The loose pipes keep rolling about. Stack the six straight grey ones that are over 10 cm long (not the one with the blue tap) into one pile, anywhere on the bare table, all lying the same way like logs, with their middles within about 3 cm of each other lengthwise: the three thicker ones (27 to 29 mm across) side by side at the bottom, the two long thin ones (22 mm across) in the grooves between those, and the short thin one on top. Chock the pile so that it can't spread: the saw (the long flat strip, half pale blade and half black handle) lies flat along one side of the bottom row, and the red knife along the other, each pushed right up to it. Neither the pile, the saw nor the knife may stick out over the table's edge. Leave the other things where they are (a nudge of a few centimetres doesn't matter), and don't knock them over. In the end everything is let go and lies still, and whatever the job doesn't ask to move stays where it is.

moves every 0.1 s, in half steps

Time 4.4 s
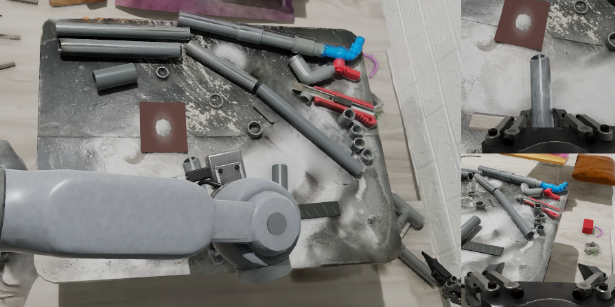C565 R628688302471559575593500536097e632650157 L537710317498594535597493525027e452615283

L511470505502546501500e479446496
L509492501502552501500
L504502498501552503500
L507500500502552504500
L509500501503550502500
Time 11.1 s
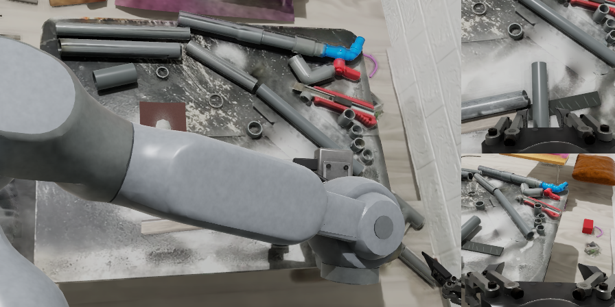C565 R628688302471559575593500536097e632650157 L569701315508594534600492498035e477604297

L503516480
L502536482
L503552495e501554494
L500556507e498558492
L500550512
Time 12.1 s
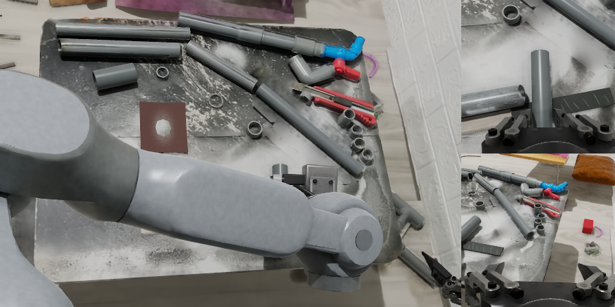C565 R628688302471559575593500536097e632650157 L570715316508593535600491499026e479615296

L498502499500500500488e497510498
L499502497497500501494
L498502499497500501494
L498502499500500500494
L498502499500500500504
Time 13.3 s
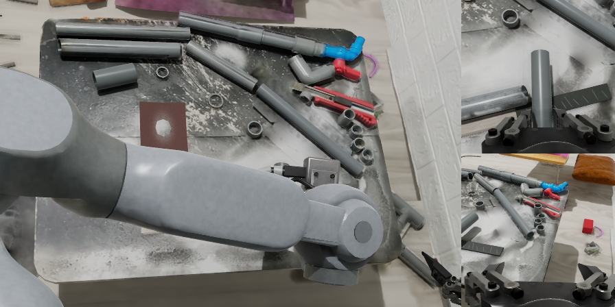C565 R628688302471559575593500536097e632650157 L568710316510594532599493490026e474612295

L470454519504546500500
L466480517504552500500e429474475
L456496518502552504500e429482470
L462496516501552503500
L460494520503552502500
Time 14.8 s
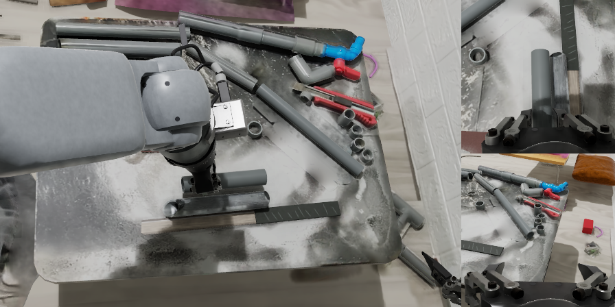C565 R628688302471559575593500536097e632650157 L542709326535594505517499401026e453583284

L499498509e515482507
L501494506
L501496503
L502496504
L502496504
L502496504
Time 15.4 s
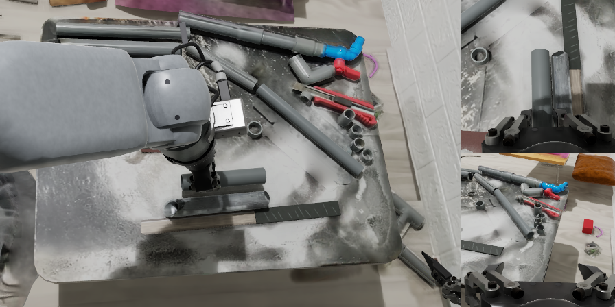C565 R628688302471559575593500536097e632650157 L541709327535594506517500401026e455581285

hold
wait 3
L500508500
L500516500
L498532499
L498544499e521510515
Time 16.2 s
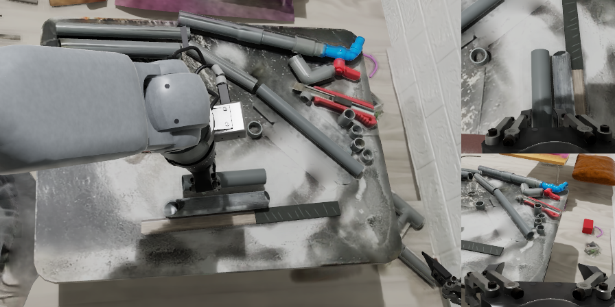C565 R628688302471559575593500536097e632650157 L542712327535593506516501401026e455583286

L497536498e524502515
L494524499
L494512501500498500514
L497508501500500500506
L498504499e510492504
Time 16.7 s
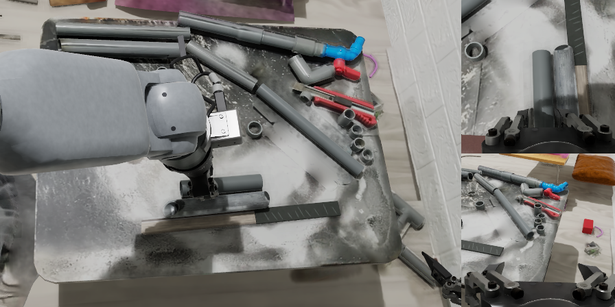C565 R628688302471559575593500536097e632650157 L542716327535593506516501401033e458583288

L497504498e510492504
L496502500
L496502500
hold
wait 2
L500486500
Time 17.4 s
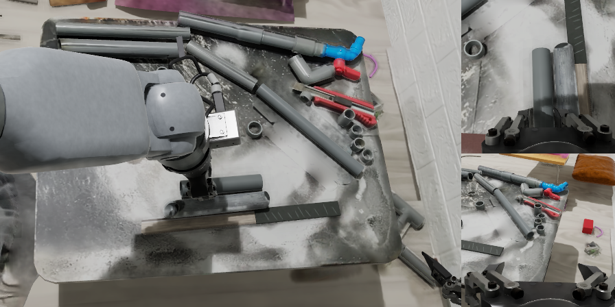C565 R628688302471559575593500536097e632650157 L542716327535593506516501401032e459582288

L500470500
L495438508
L489416517
L460438560503502499500
L433474593506502499500
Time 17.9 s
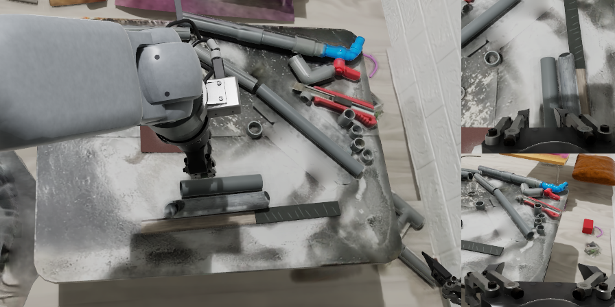C565 R628688302471559575593500536097e632650157 L537703333536593506514501401032e457575285

L408496617506498501500
L409496616506500501500
L412498615506502501500e494534506
L411498614507500500500e496546510
L413496618507498497505
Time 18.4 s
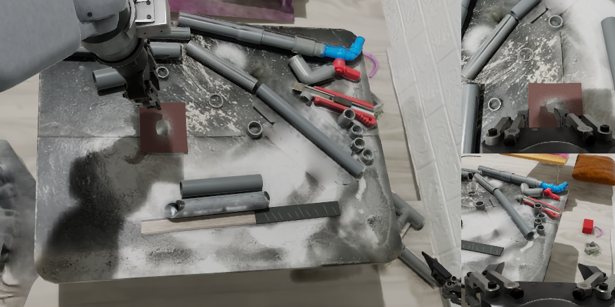C565 R628688302471559575593500536097e632650157 L515703360536593508512504401032e456581286

L413494618507500500505
L417496611506500501505
L422496602506500501500e530566523
L441496576506500501500e523556516
L463494552
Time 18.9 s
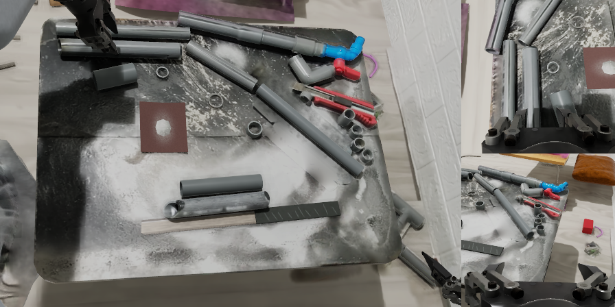C565 R628688302471559575593500536097e632650157 L499702382536593511510508401037e463593291

L484494525
L495496511
L501498503
hold
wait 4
L503508502
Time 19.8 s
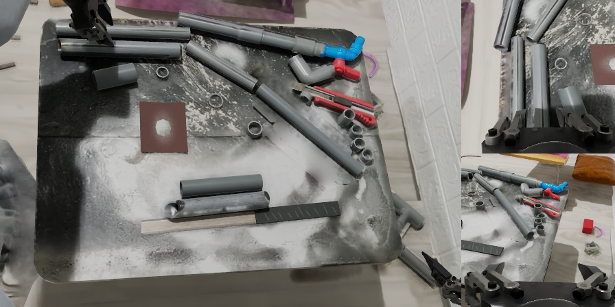C565 R628688302471559575593500536097e632650157 L497702384536592512510509401037e465596292

L506516501
L512538503
L514552508
L516554508
L513544510
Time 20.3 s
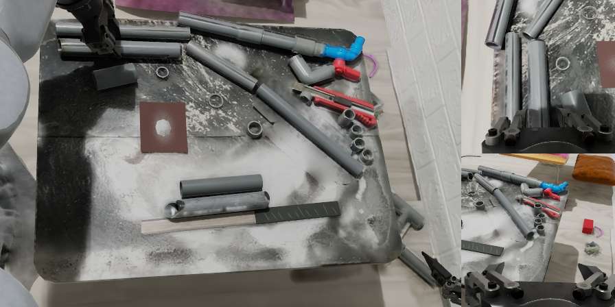C565 R628688302471559575593500536097e632650157 L501713385536592511510508401037e469603294

L506528509502500501494
L503518507502500501494
L499506506502498501488
L498504503500500500488e495512497
L499502502500500500488e495510497
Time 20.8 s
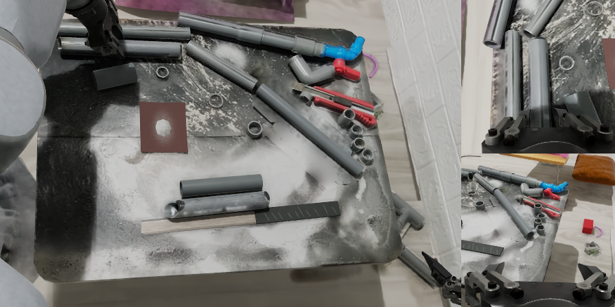C565 R628688302471559575593500536097e632650157 L502716386536593511509509401028e472607295

L499500502501498498488
L497500501500498500494
L498502499500500500494
L497502501500500500494
L497500501500500500504
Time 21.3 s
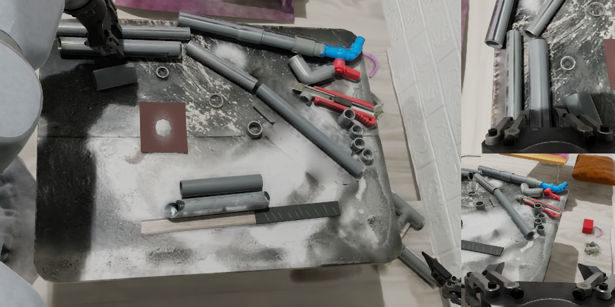C565 R628688302471559575593500536097e632650157 L502716386537592512510509401028e471607294

hold
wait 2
L501488498
L500474500
L510446492
L520426479
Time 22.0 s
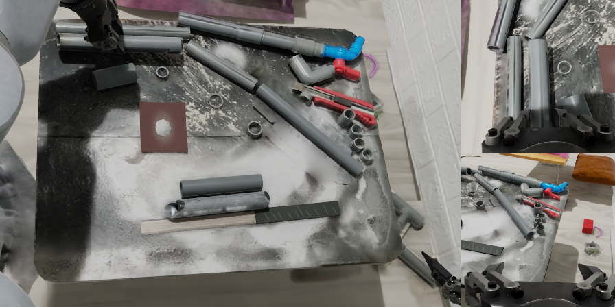C565 R628688302471559575593500536097e632650157 L502709385536592512511509401028e467602293

L551446444498500499500
L577480414496498500500
L595502392491500499500e448476470
L595500392492502497500e454492472
L597494400496500495500
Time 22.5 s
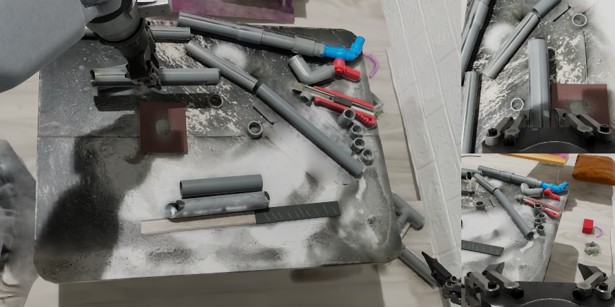C565 R628688302471559575593500536097e632650157 L519705365535593510514505401028e455592287

L591496399495500497500
L591496399495500497500
L588498399495500497500
L579502410
L571510419496500500500
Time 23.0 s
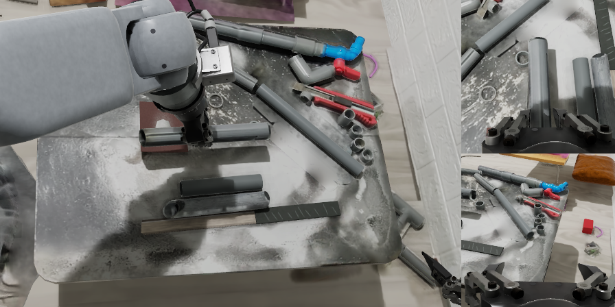C565 R628688302471559575593500536097e632650157 L540705342536593507516502401028e452591285

L545518446
L529518469
L507510493e512488507
L504504498e510482506
L498498503
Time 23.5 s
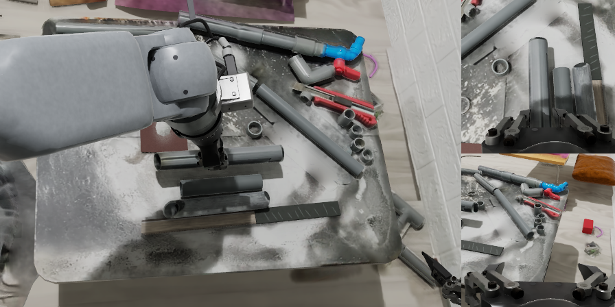C565 R628688302471559575593500536097e632650157 L545708336537593506516500401028e454591286

hold
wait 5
L500516500
L501530498
L499542494
L499540494e519502512
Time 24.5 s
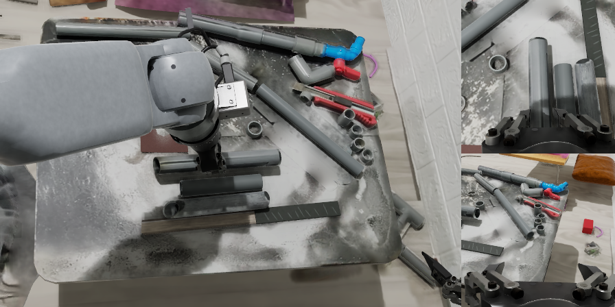C565 R628688302471559575593500536097e632650157 L545714335537593506516500401028e455593287

L500524488e515488509
L499510483
L502502482
L501502479
L498502487500500500514e510476504
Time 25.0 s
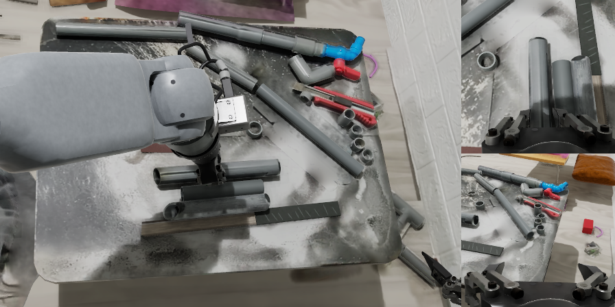C565 R628688302471559575593500536097e632650157 L545716332537593507516500401029e456592288

L501500491498500499506e516472508
L498502496
hold
hold
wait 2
L500488500
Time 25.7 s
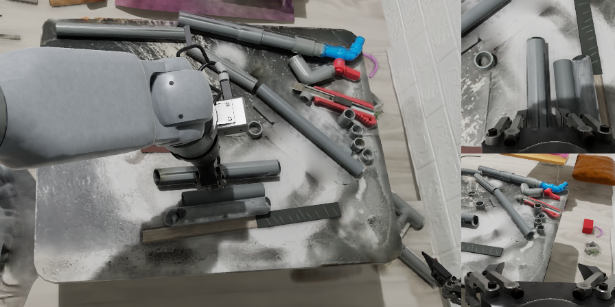C565 R628688302471559575593500536097e632650157 L545716331537593506516500401035e458588288

L500474500
L497444505
L494422510e493438484
L468440548507500500500e495448485
L439472580511502502500
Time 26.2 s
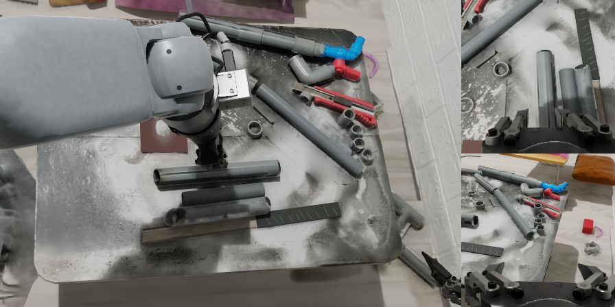C565 R628688302471559575593500536097e632650157 L542703337537592507515502401035e457579286

L417494597510500504500
L417494607512500503500
L416498608512500503500
L417502604511498502500e492532502
L417502604511498502500e492540505
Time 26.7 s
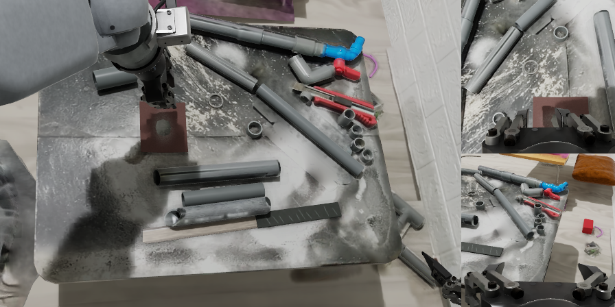C565 R628688302471559575593500536097e632650157 L522703361536592515513511401035e456582286

L421498604511500502500
L422496607511500502500
L420498606511500502500
L421500597511498502500e515550514
L427498587511498502500e516554512
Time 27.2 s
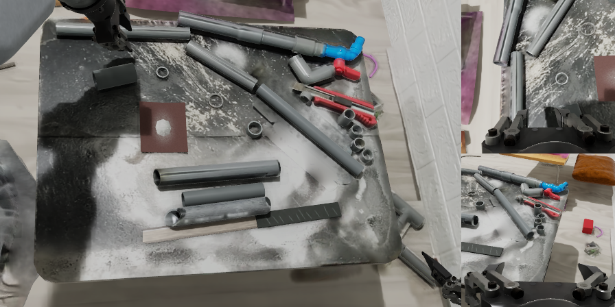C565 R628688302471559575593500536097e632650157 L503703385535591522510520402035e459591289

L454496563507498500500
L469496542
L487498520
L495498508
hold
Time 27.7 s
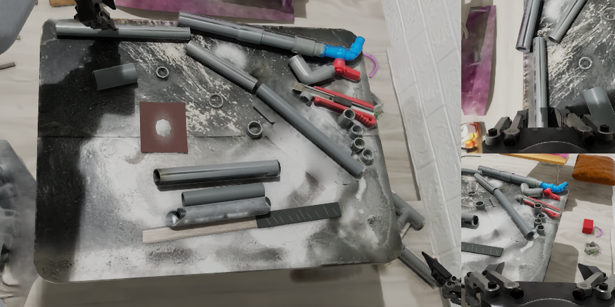C565 R628688302471559575593500536097e632650157 L498702392534591525511522403035e462596291

hold
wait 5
R498502503e502504504
R491506515502496501500e505518515
R481514531504490505500e509536534
R469522547505486508500e517552553
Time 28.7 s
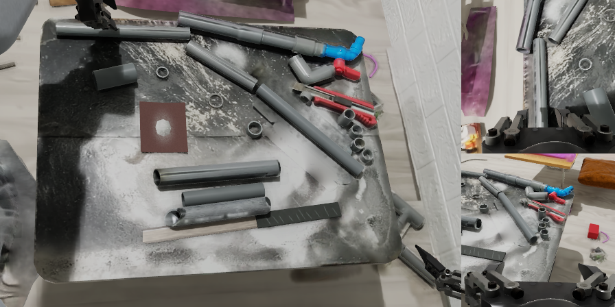C565 R625690307466557575592501540097e633655162 L498702393535591525511522403035e462596291

R460528560505482508500e521562569
R447528571506476506500e523568587
R440530581505472503500e527570604
R435530589503470502500e529566619
R433526593503466499500e529558631
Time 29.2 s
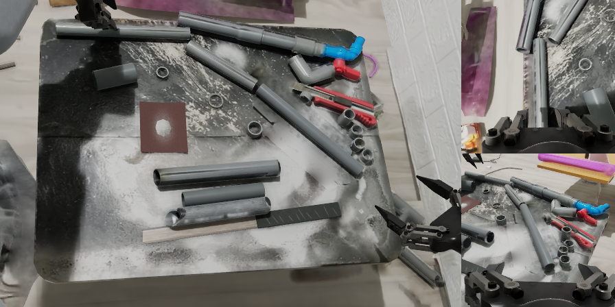C565 R611696326448552568580502560097e638671187 L498702392535591525511522403035e462596291

R435524594503464495500e529548643
R441520595502466489500e529534647
R450518592500466486500e528518649
R462510587499466483500e529504647
R479506583497470482500e528490640
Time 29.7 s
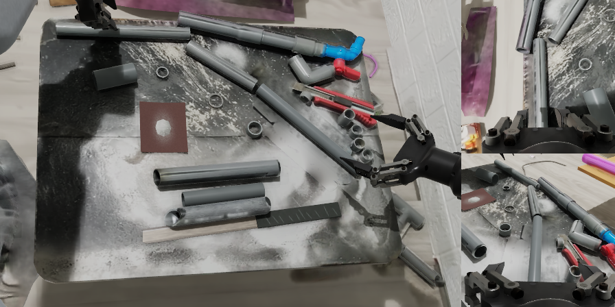C565 R598699349436558550557493582097e645677223 L498702392535591525511522403035e462596291

R495504577497476479500e525478631
R509500569496480476500e524470616
R519496561496482476500e523466604
R526492554495486478500e519464587
R527494540494492482500e514468568
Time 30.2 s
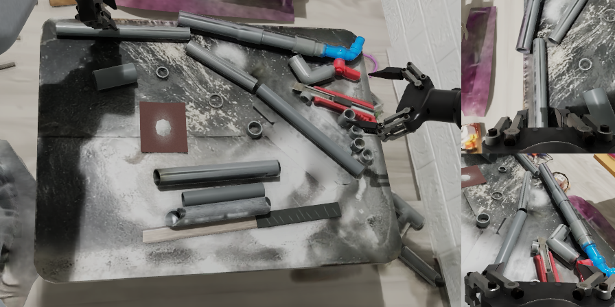C565 R601697365441571538542486590097e650671250 L498702392535591525511522403035e462596291

R524494529496494488500e511474547
R517498515498496492500e508484526
R508500505e505492510
hold
hold
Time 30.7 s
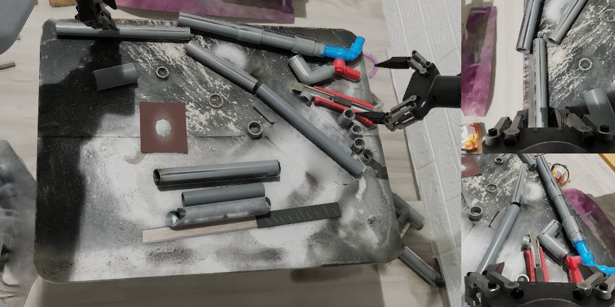C565 R603696368444575536539485591097e652667256 L498702392535591525511522403035e462596291

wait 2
R499506502495498497490
R497510505491498492490
R495516508488496485476e530458540
R491520506484492481482e535446550
R500526504483490475472
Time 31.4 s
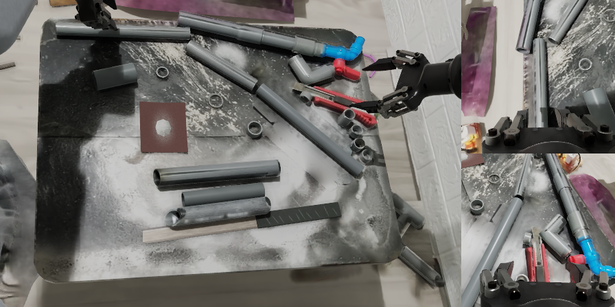C565 R602699370451583526534490594070e655659265 L498702392535591525511522403035e462596291

R495528504483490478481
R489532507479488473481e502438572
R482538510477486469490e502410591
R490550505483488475495
R496568500489494484500
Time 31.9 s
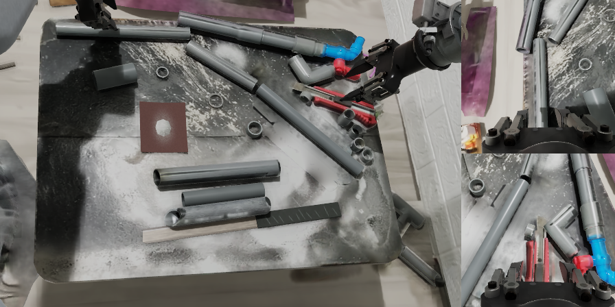C565 R599707372468594509524499597048e654646281 L498702392535591525511522403035e462596291

R487560499495498492500
R480542502e494494510
R487532502500500500495e504486509
R501526498499500497495
R503514499498500499460
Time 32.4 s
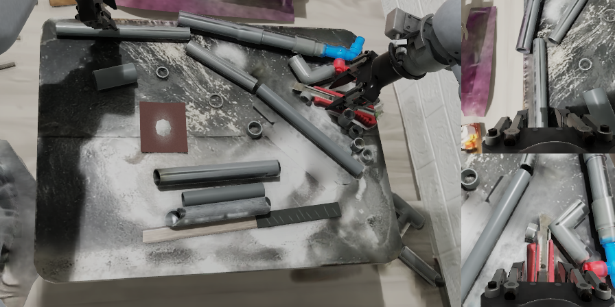C565 R597716372470595508523499597038e653645283 L498702392535591525511522403035e462596291

R499506502498500499460
R497504501500500500467
R496502500500498500470e505490503
R497502498500498500470e506490501
R501504498500500500470
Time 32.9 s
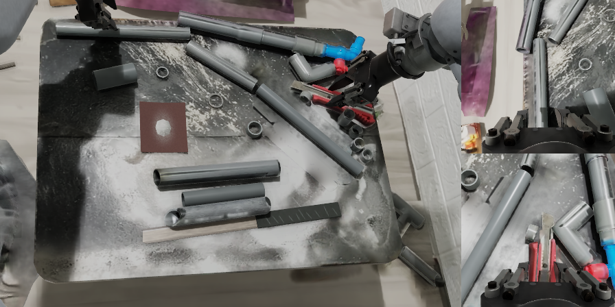C565 R596716373470595507523500597031e653644283 L498702392535591525511522403035e462596291

R503502499
hold
hold
hold
hold
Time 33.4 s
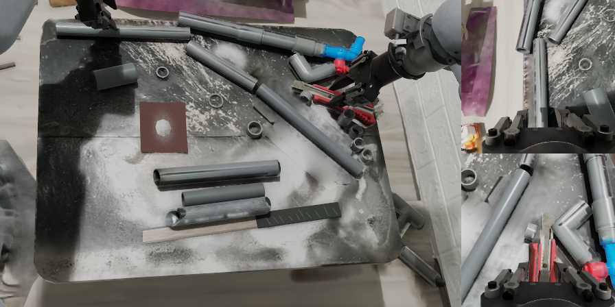C565 R596716373469595508523499597031e653644283 L498702392535591525511522403035e462596291

R500492496
R500484493
R498456496
R496430502e522456514
R464428490503490499490e520454517
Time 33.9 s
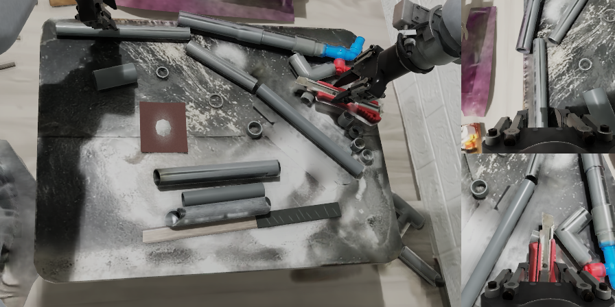C565 R595708371469595507523500597031e656640284 L498702392535591525511522403035e462596291

R437446468504482498490
R398476441500474500490
R382488436502470501490
R372494433502468501490e475488525
R372496430501470503490e471482531
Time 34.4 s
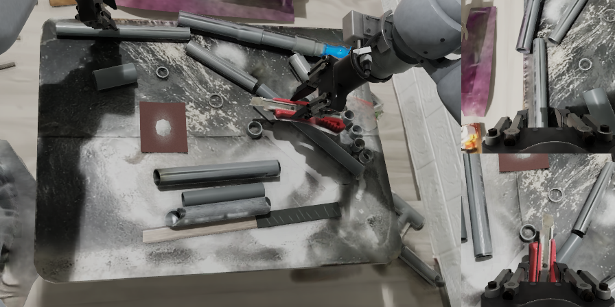C565 R571704356469595500501500600031e652637288 L498702392535591525511522403035e462596291

R380496432500470500490
R378500431500470500490
R379502437502470501490
R385508438501474503490e445502527
R425514461501482503490e467488522
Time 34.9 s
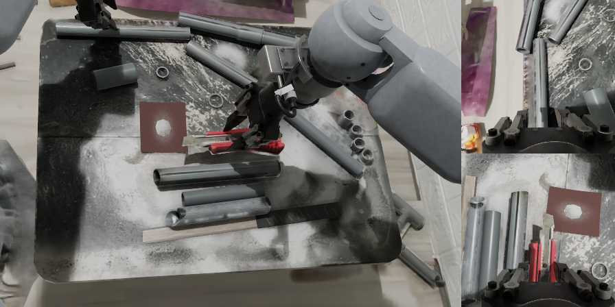C565 R544707341470595493479500598031e641639294 L498702392535591525511522403035e462596291

R460520480502490501490
R489512495
R491502499
R493494503
R495494504
R495494504
R495494504
R495494504
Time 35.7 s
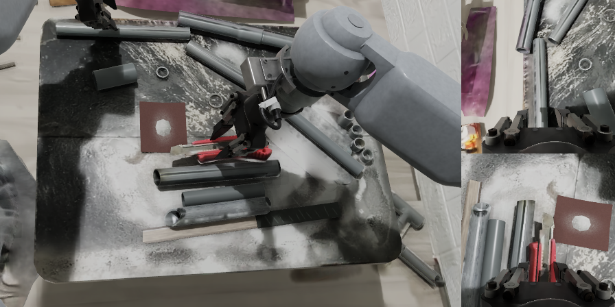C565 R541709339470595493476500597031e639638295 L498702392535591525511522403035e462596291

R498496503
hold
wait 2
R499514502
R499528502
R501534491
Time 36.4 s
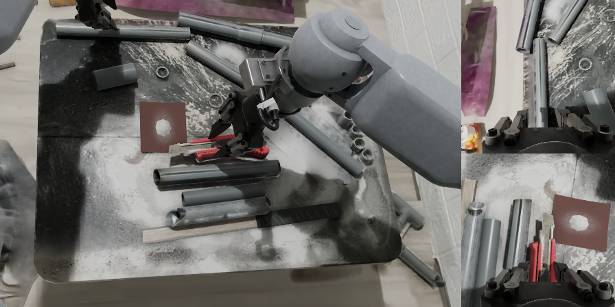C565 R541712340470595493476499597031e639639295 L498702392535591525511522403035e462596291

R501534487498498499490e506494501
R502526485498496499490e508486505
R512520489499496497490
R510512492500498500514
R504508493500498500506
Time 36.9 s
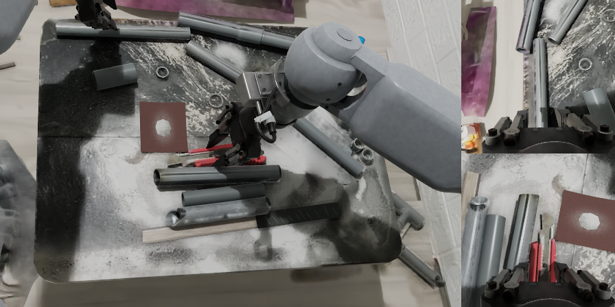C565 R541716338470595493474499596035e640638295 L498702392535591525511522403035e462596291

R501504494e504488505
R500502496e503488507
R507504497
R505504496
hold
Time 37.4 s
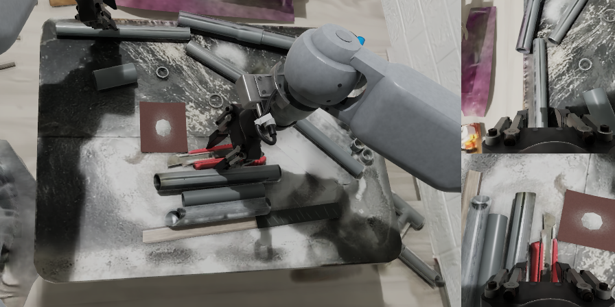C565 R541716337470595492473499596037e640637295 L498702392535591525511522403035e462596291

hold
hold
hold
hold
R502486501
R502470501
